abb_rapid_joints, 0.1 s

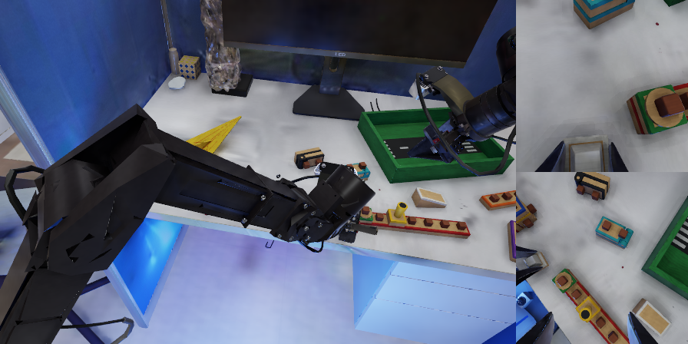R joints -10 88 79 -58 -24 -45, 361 -284 187, 38 36 -85, 66 -75 -2, 53. L joints -59 130 86 -3 -23 -30, 329 -153 28, 61 -37 -70, -39 -91 14, 31. Camera -57 8 536, 71 -2 -71, 0 -100 3
T_ROB_R: MoveAbsJ [-10.4,88.0,78.9,-57.9,-24.4,-45.0], vmax, fine, tool0;
T_ROB_R: g_MoveTo 52.8;
T_ROB_L: MoveAbsJ [-59.1,129.6,85.6,-3.0,-22.9,-30.1], vmax, fine, tool0;
T_ROB_L: g_MoveTo 31.2;

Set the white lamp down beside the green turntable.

T_ROB_R: g_MoveTo 53.7;
T_ROB_L: MoveAbsJ [-59.1,129.8,85.3,-2.3,-23.2,-30.3], vmax, fine, tool0;
T_ROB_L: g_MoveTo 0.0;
